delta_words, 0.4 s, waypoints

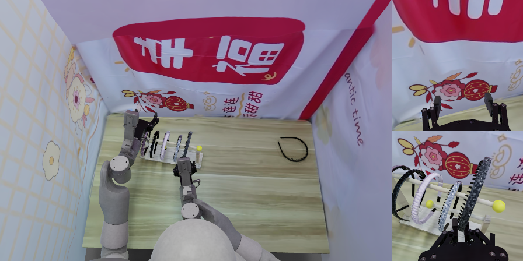R -54 1069 367, -14 39 91, 98 -4 17, 8. L -197 962 512, 19 27 94, 98 2 -20, 71. Camera 1258, 0 91 42, 100 0 0

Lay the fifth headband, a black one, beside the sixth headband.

R right 2 up 22 away 2 tipaway 0 close 8
